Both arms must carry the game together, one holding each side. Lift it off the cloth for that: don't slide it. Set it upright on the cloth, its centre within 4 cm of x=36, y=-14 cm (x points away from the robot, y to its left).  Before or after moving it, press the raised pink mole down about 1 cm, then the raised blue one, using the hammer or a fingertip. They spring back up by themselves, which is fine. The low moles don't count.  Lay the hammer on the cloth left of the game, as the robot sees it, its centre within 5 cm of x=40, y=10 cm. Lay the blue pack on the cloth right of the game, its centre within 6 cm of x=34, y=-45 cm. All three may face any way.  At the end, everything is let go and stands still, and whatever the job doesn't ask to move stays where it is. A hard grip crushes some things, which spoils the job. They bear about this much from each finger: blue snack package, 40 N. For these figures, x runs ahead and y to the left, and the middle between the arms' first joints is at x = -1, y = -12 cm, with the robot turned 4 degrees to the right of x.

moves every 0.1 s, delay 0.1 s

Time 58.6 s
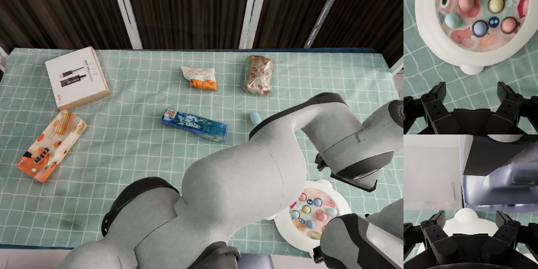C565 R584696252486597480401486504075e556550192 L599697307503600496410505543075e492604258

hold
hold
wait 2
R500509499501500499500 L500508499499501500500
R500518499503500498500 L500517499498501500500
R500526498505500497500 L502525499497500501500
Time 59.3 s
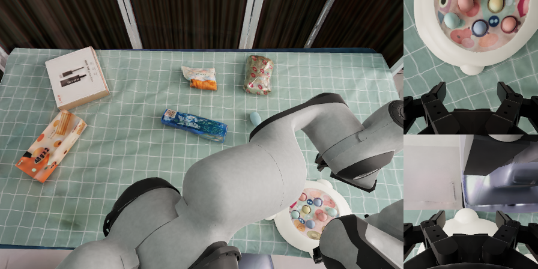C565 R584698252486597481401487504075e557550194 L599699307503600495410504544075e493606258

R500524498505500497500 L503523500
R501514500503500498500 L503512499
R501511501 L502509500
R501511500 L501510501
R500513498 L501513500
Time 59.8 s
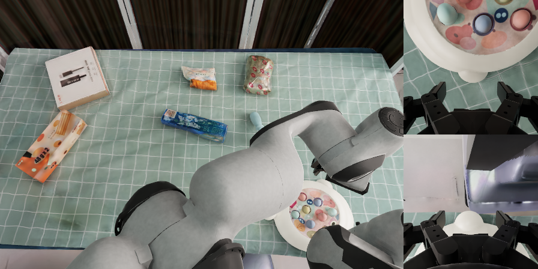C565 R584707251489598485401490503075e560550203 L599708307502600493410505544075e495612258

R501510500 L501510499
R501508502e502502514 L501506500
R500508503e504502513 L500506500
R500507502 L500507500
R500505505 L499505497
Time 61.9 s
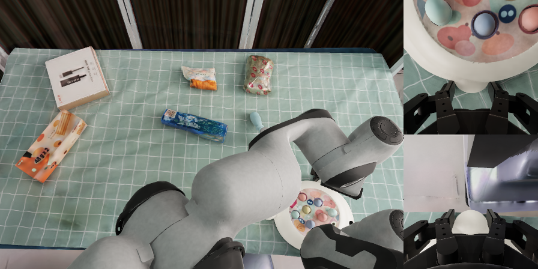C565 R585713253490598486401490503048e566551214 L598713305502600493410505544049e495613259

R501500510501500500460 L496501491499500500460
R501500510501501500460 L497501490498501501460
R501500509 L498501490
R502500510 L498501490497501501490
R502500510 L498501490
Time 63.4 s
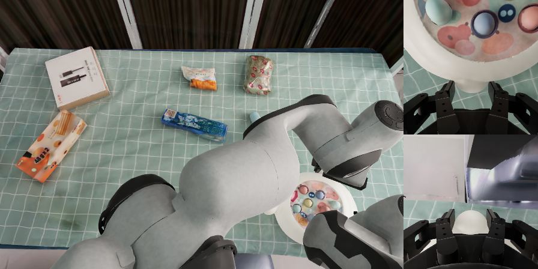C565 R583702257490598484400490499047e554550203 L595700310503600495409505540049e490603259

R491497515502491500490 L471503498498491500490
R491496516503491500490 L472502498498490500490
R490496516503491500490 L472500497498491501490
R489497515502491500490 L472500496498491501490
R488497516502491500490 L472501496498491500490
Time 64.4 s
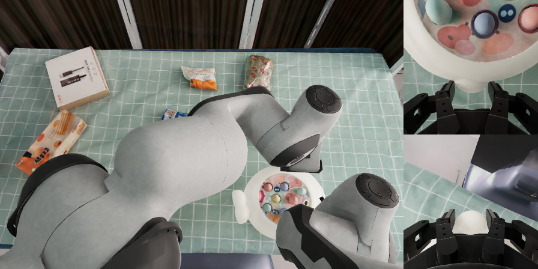C565 R571700264496598482407490465046e551550202 L564699318505600496400505507049e473584260

R484497517502492500490 L474500494498492500490
R484496517502492500490 L474500494498492500490
R483497516502492500490 L474500493498492500490
R482497516502492500490 L474500493498492500490
R481497517502492501490 L475500493499492500490
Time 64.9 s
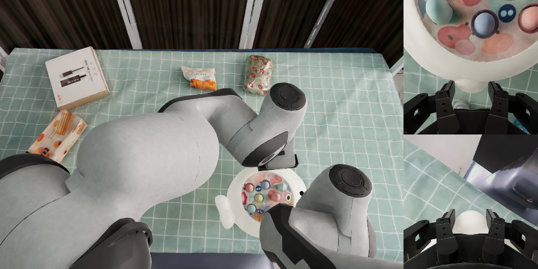C565 R564700268499598481413490451046e551550204 L548699320505600496401505491049e466576258

R481497516502493501490 L475500493499493500490
R480497516502493500490 L476501492499493499490
R479496516502493500490 L475500493498493499490
R478496516502493501490 L475500493498493499490
R478497516502493501490 L476500492498493500490
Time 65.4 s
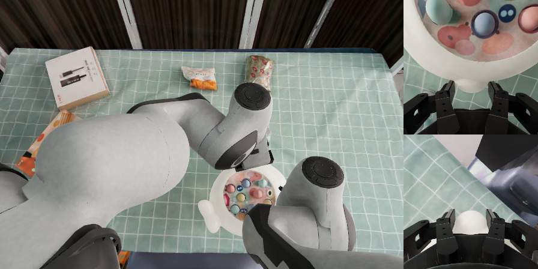C565 R555700272501598481421490439046e551550206 L532699321506600497403505477049e459570255

R478497515502493500490 L477500492499493500490
R476497515502494500490 L476500492499494500490
R475497515502494501490 L476500492499494499490
R475497514502494501490 L476501492499494499490
R474497514502495501490 L477501492499494499490
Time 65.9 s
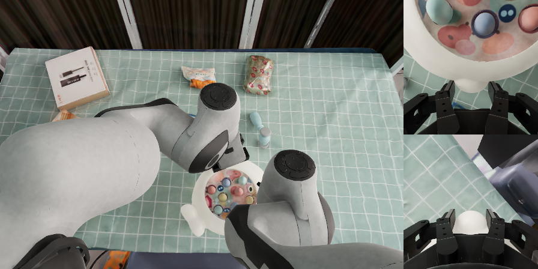C565 R545700275503598482430490430046e552551209 L516699321506600498407505465049e453566251

R473497514501495500490 L477500492499495499490
R473497514501495500490 L477500492498495499490
R472497514501495501490 L477500492498495500490
R473501513502496501490 L479504492499496500490
R474505512502496501490 L481508491499496499490
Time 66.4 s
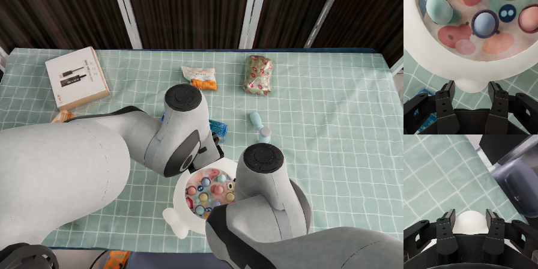C565 R534700278506598482437489423046e553552215 L500700321506600498411505455049e448562248

R482504510502498501490 L492508491
R489508509 L501512493
R493512509 L507515493
R491516510502499502490 L503519493
R491509511502499502490 L503513494499499500490
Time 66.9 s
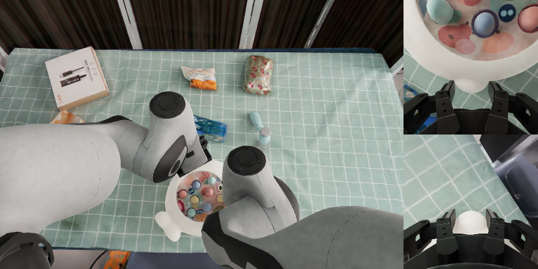C565 R529707279506598482440489421045e557554223 L494705321507600498412506453049e447563249

R493504510 L506508494
R494504509 L508508493
R493506508 L507511493
R493505509 L507510494
R493503510 L508508494
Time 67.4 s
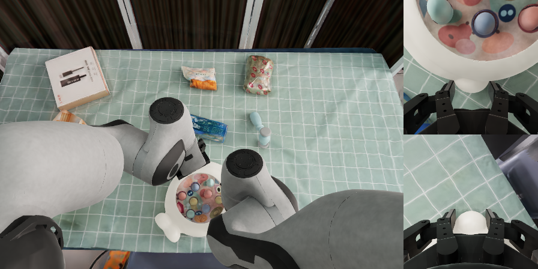C565 R529711279506598482440489421044e560557230 L493710321507600498413506452049e447565252

R493503510 L508507494
R493502509 L508508494
R493500509 L507505494
R493500509 L508503494
R493500509 L508502494
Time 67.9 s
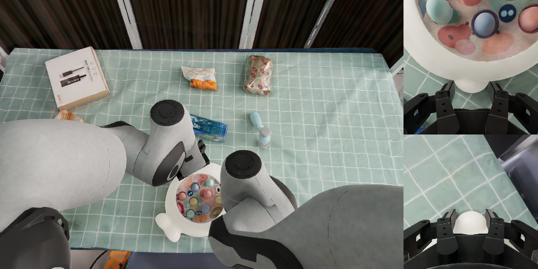C565 R529713279507598482440489421044e560558232 L493712321507600498413505452049e448567254

R493499509 L508502494
R493499509 L508502494
R493499509 L508502494
R493499509 L508502494
R493499509 L508502494
R498499506503500501531 L506502498499501500526
R503499502503500501531 L504502502499501500526
R505497500502500501531 L502500505499501500526
R507496496500500500523 L499497507499500500520
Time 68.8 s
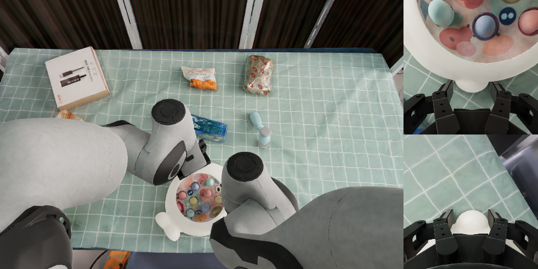C565 R529713280506599484440491420056e560557231 L494713321507600498412505452059e448567254

R504489497500500500514 L498482505500500500512
R501483498500500500505 L500470501
R503475499 L507457499500501500500
R504472499 L511454500499503500500
R509474499501498501500 L521467504499504500500
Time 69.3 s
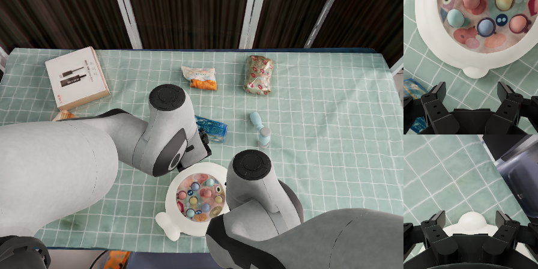C565 R531705279506599485440491420075e556553221 L495699323507600499412505453075e447562248

R512479498502497501500 L526481507499504501500
R516485498502497501500 L532496509500504501500
R517488499502497501500 L532500510500504501500
R518491500502497502500 L532500511500504501500
R519493499502497502500 L532500511500504502500
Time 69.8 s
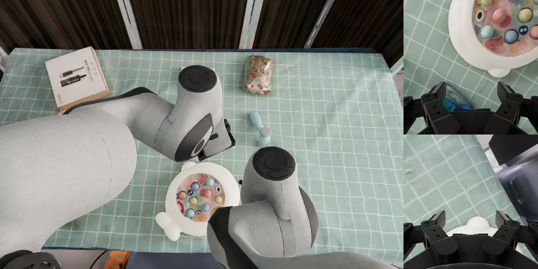C565 R539696280505599489444493417075e548551205 L509691327506600498408505460075e450563248

R519495499502497502500 L533500511500504502500
R519495500503496502500 L532501510500504502500
R519496499503496501500 L531501511500504501500
R519496500503497501500 L531501512500504501500
R519496500502497502500 L532501511500504502500
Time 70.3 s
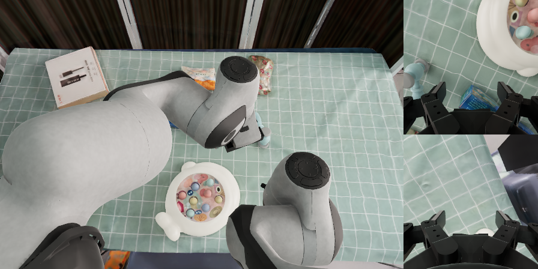C565 R549693279504600493450496414075e548550199 L526691332504600499405503468075e457570255

R520495501502497502500 L532500511500504502500
R520495500502497502500 L533500511500504501500
R517496500503497501500 L529500511500504501500
R510498499502498501500 L517501508
R507498500 L515501506500502501500
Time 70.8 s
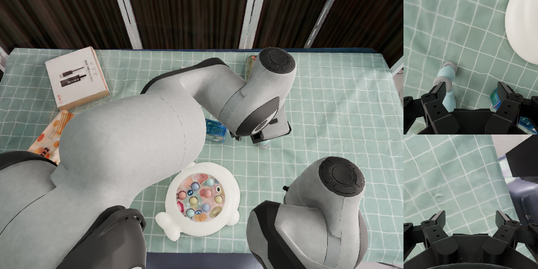C565 R559692280502600498454499411075e548550196 L542691337502600499403501475075e465578260

R507497500501498501500 L514500505
R508497501 L516500505500502501500
R506498499 L513501504
R502499500 L507500504
R503499500501499501500 L506501503500501501500
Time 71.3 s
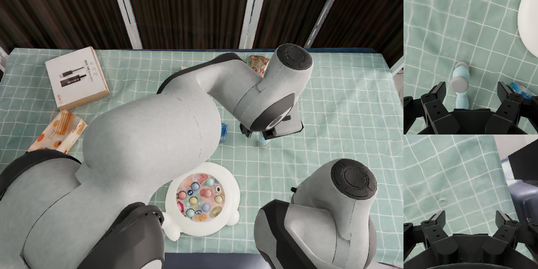C565 R563691280501600499456499410075e548550195 L549691339501600499403501477075e469583262

R504498500 L506500503
R504498499 L509500503500502501500
R502498500 L508501503
R503498500500499501500 L507501503
R503499500 L505501502
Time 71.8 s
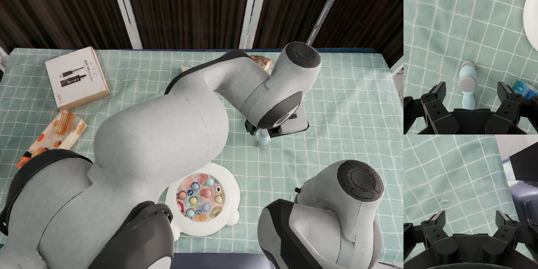C565 R564691280501600500457500410075e549550195 L553691340500600499402500479075e471586263

L502500501
hold
hold
hold
hold
hold
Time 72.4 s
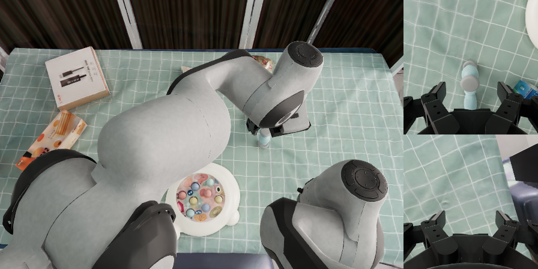C565 R565691280500600500457500410075e549550195 L553691340500600499402500479075e472587264

hold
hold
L501511500500500500485
L501520500500500500485
L502518501501500499487
L501513501
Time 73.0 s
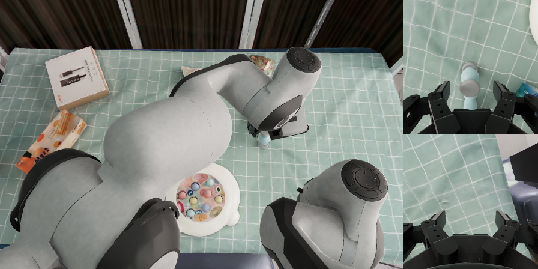C565 R565691280500600500457499409075e549550195 L554697340500600499402499479062e472589265

L500509500
L500512499
L501512501
L501506501
L501504501
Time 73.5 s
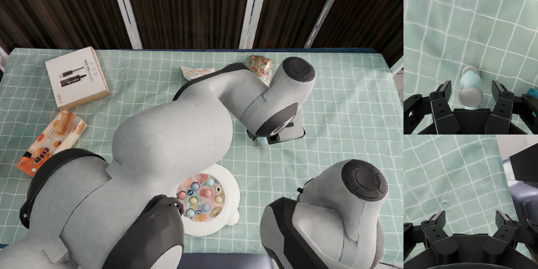C565 R565691280500600500457499409075e549550195 L554702340500600500402500479060e473591266

L501506501
L500508501
L501508501
L501505500
L501502500
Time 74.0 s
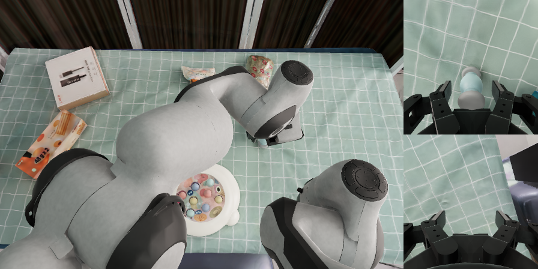C565 R565690280500600500457499409075e549550195 L554705340500600500402500479060e474593267

hold
hold
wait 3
L500500500500500500460
L500500500500500500460
R500499500 L500500500500500500460
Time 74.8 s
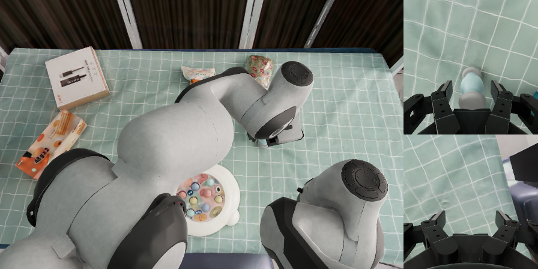C565 R565690280500600500457499409075e549550195 L554706340500600500402500479052e474593267

L500499500500500500460
L500499500500500500461
L500500500500500500468
L500485500500500500468
L500471500500500500468
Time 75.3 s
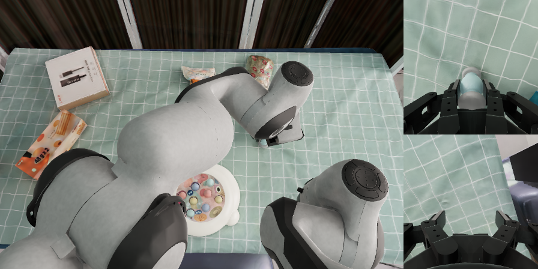C565 R565690280500600500458500409075e549550195 L554705340500600500402500479032e474592266

L496461497
L492464494
L491471495
L483478492
L477483488
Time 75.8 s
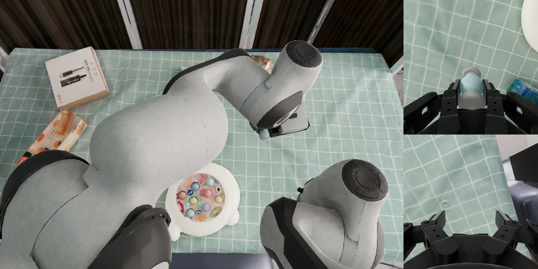C565 R565690280500600500458500409075e549550195 L551688339500600501402500479032e470583262

R493501507 L470492484
R487502514 L470497485
R482502521 L470501484
R483502521500499499500 L470500485
R484501521 L470499485
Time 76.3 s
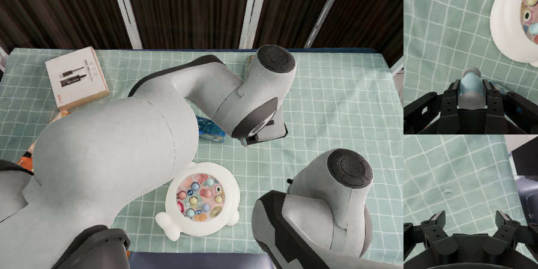C565 R559691286499600500458499409075e551550200 L535685333500600500402500479032e461571255

R483502521 L470499485
R483502521 L471499485
R484502521500499500500 L471499485
R484501521 L470499485
R484501521 L470500485
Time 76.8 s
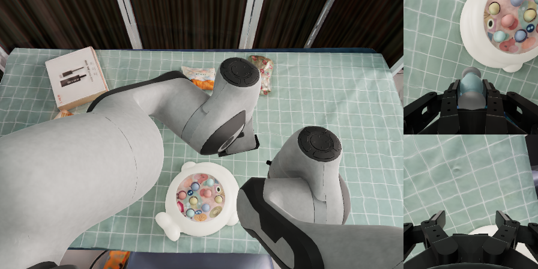C565 R550692297499600500459499409075e554551211 L519685326500600500402500479032e454563246

R483502520 L471500485
R483501521 L471499485
R483501521500499499500 L471499485
R483501521 L470499485
R482502520 L471499485
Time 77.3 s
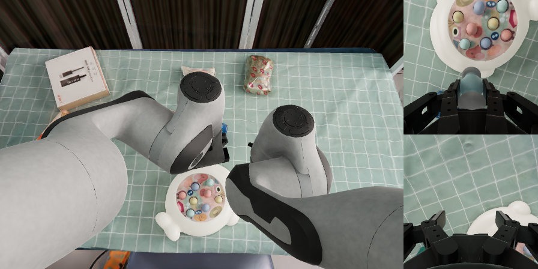C565 R541692307500600500460500408075e559553221 L502685318500600500402500479032e448557236

R482501520 L471499486
R483501521 L470499486
R483501521500499500500 L470500486
R483501521 L470500486
R483501521 L471499486
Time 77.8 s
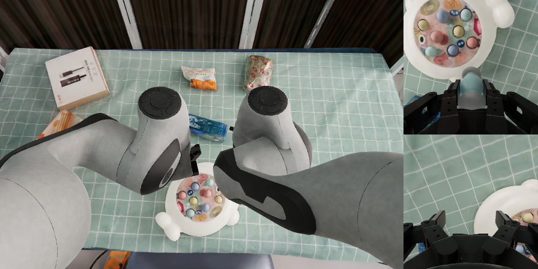C565 R531693318499600500461499408075e562558232 L486685311500600500402500479032e445553226

R483501521 L470499486
R483501522500499499500 L470499486
R483501522 L470500486
R483501522 L471499486
R483501521 L471499486
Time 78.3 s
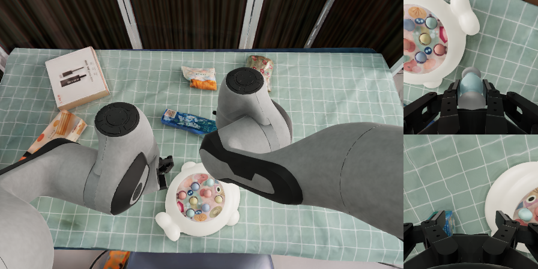C565 R522694329499600499462499407075e563563242 L469685304500600500402500479032e442550215

R483501521 L470499487
R483501522501499499500 L470500487
R482501522 L470501487
R483501521 L472507487
R483500522 L474513488
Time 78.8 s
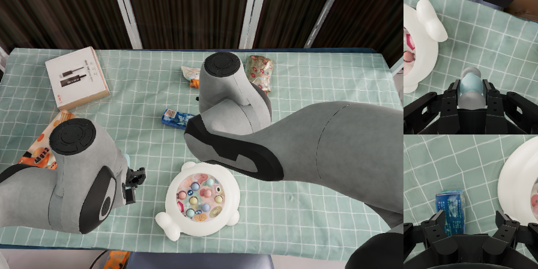C565 R512695339499600500463500407075e561570250 L453685297500600500402500479032e439550208

R483500522500499500500 L481523492
R484501520 L488527496
R491500513 L495520500
R493499511 L498515501
R493499510 L499513501
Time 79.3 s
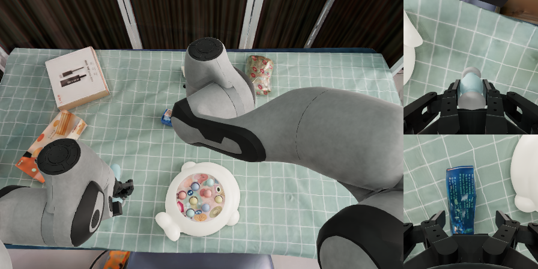C565 R505696347499600499464499407075e558576257 L446695293501600500402501479032e438550214

R492500510 L500518501
R494500508 L500515502
R497499506 L500507502
R497499506 L499505501
R497500505 L500507501
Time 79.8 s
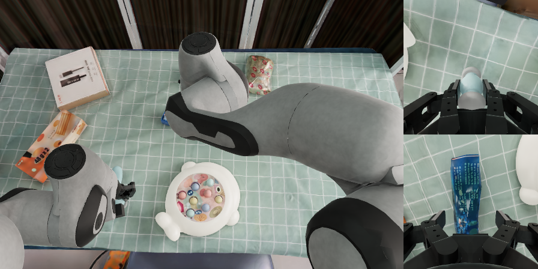C565 R502696351499600500464499407075e556580260 L446701293501600500402501479032e438551221

R497499506 L500509501
R497499505 L500508501
R497499506 L500507502
R497500505 L500506502
R499499503 L500503502
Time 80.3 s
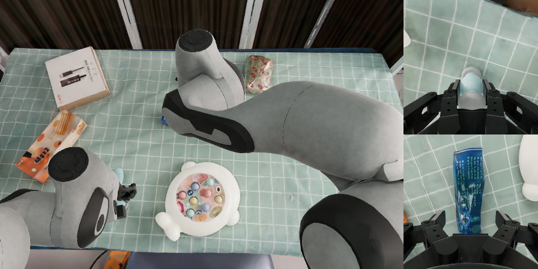C565 R500696353499600499464499407075e555581261 L446705293500600500402500479032e438552225

R500498501
R501498501
R501498501
R501498501
hold
hold
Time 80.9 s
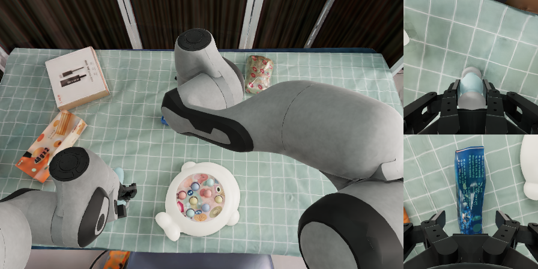C565 R500696354499600500464500407075e555582261 L446705294500600500402500479032e438552227

hold
hold
L500500500500500500540
L500500500500500500540
R499506500 L500500500500500500540
R499513500500499500500 L500500500500500500535
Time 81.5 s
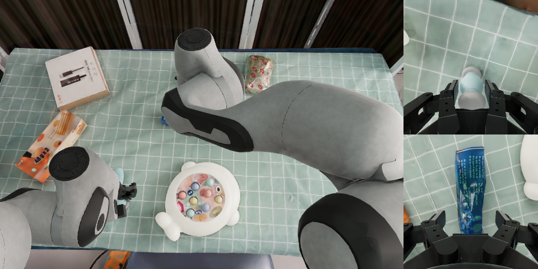C565 R500696354500600500464500407075e555582261 L446705294500600500402500479044e438552225

R498519501 L500485500500500500527
R498520502 L499470500500500500518
R499516502 L498460499500500500509
R499513502 L497464497
R498512502 L497471498
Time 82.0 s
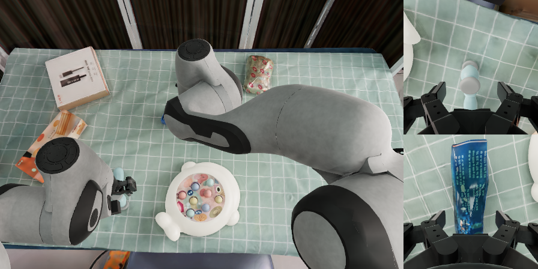C565 R500704353500600499465499406075e555585264 L445693294500600500402500479075e438550212

R498508502 L498483499
R499507502 L499486499
R500506502 L499486499
R499508501 L498482500
R498507501 L499485499
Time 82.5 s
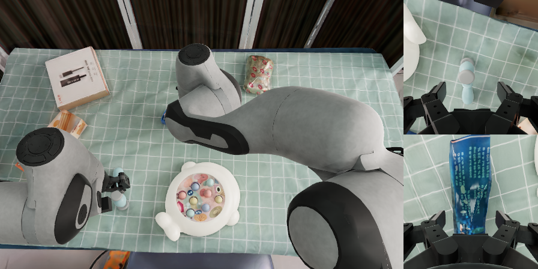C565 R500708354500600500465499406075e554587265 L443683294499600500402500479075e438550201

R498504501 L500492499
R499503502 L500493500
R500505502 L500493500
R499506502 L500493500
R499505501 L500493500
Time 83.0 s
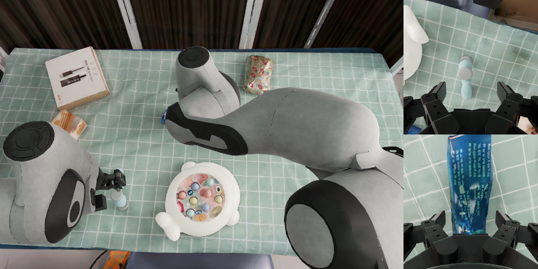C565 R499710354500600500465499406075e554589266 L442678294500600500402500479075e438550195

R499504501 L500493500
R499503501 L500494499
R499503501 L501498499
R499502501
hold
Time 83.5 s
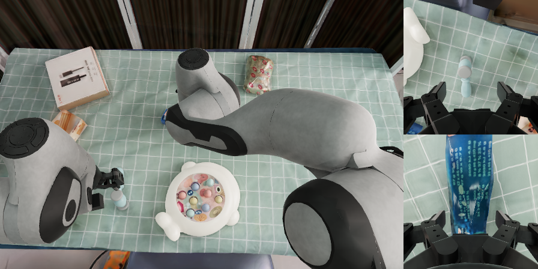C565 R499711354500600500465499406075e554589266 L442675294500600500402500479075e438550193

hold
hold
hold
hold
hold
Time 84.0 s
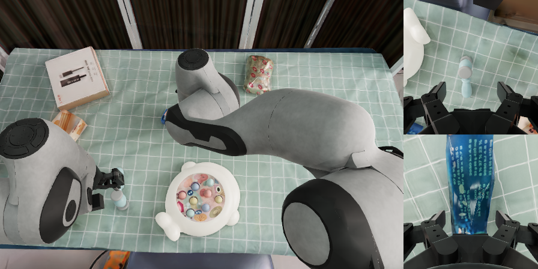C565 R499711354500600500465500406075e554590266 L442675294500600500402500479075e438550193

R500500500500500500460
R500500500500500500460
R500499500500500500460
R500499500500500500460
R500499500500500500460
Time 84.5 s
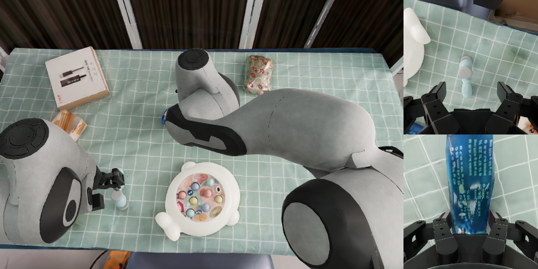C565 R499711354500600500465500406053e554590266 L442676294500600500402500479075e438550193

R500500500500500500460
R500486499500500500460
R500472499500500500460
R506458494499499500460
R512456489
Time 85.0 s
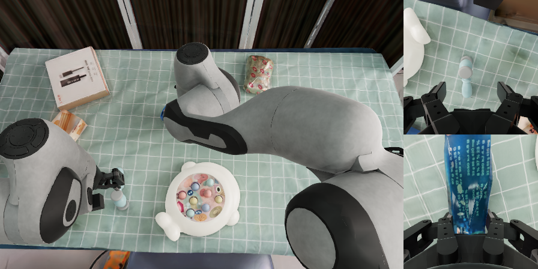C565 R499704354500600500465500406042e554586264 L442676294500600500402500479075e438550193

R520471483
R523484480
R525495478
R525497479
R526498478
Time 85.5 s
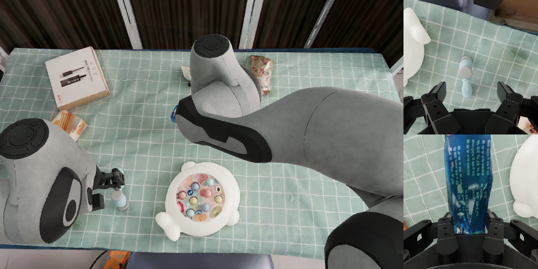C565 R510693346500600499465499406042e559573254 L442676294500600500402500479075e438550193

R525498478
R525498478
R525498478
R525499478
R525499478
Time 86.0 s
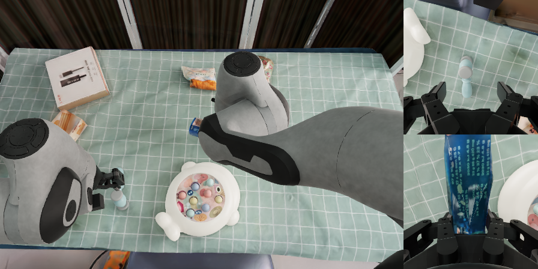C565 R524693335500600499465499406042e563565245 L442676294500600500402500479075e438550193

R525498478
R525498478
R525498478
R525499479
R525499479
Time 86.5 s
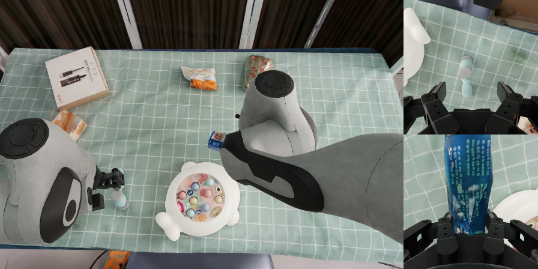C565 R538693324500600499465499406042e565559234 L442676294500600500402500479075e438550193

R525499479
R525499478
R525499478
R525499478
R525499479
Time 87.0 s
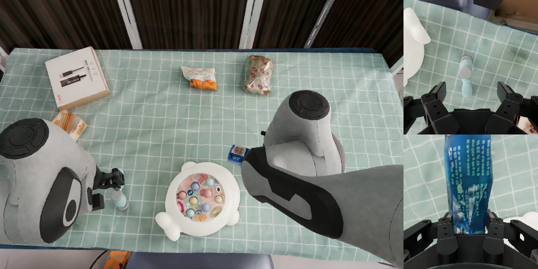C565 R551693313500600499465499406042e563555225 L442676294500600500402500479075e438550193

R525499479
R526499479
R526499479
R526499479
R525499479
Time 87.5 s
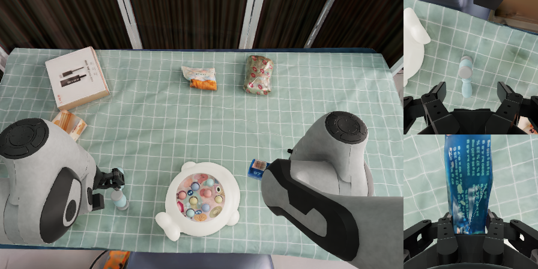C565 R565692302499600499465499406042e560552216 L442676294500600500402500479075e438550193

R526499479
R525504479
R525508480
R520518484
R515522489
